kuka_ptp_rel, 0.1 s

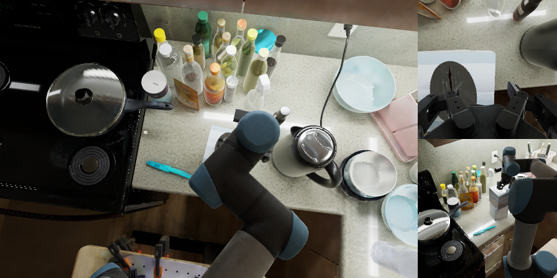R joints -215 -82 98 -105 -90 -30, 516 -193 232, 0 0 -100, -9 -100 0, 72. Camera 398 -124 961, 20 4 -98, 15 -99 -1

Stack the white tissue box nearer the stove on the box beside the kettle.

PTP_REL {A1 0.00, A2 -0.41, A3 -1.61, A4 2.05, A5 0.00, A6 0.00}
GRIP(71.5)
